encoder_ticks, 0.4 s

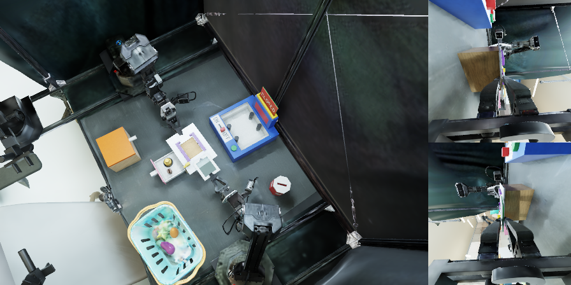R joints -35 26 68 -39 -92 87, 69 -118 104, -8 100 -3, 0 -3 -100, 5. L joints 12 30 68 6 -99 -89, 47 94 94, 10 -100 0, 0 0 100, 4. Camera -33 -301 1193, 15 26 -95, 86 -50 0
1647,2341,2822,1599,1006,3041,5,2187,2391,2820,2115,920,1036,4

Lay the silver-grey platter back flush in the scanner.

1650,2339,2820,1597,1006,3040,0,2187,2393,2819,2115,917,1036,0
